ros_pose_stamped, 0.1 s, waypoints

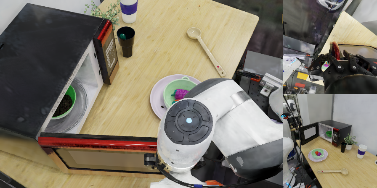R 343 479 269, 2 -11 -99, 94 34 -2, 55. Camera 339 714 972, 19 -50 -84, -94 -35 0
pose: {position: {x: 0.3429, y: 0.4788, z: 0.2686}, orientation: {x: 0.573, y: 0.817, z: -0.041, w: 0.039}}
gripper: {position: 0.0547}

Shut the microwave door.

pose: {position: {x: 0.3480, y: 0.4773, z: 0.2548}, orientation: {x: 0.592, y: 0.805, z: -0.030, w: 0.043}}
gripper: {position: 0.0546}
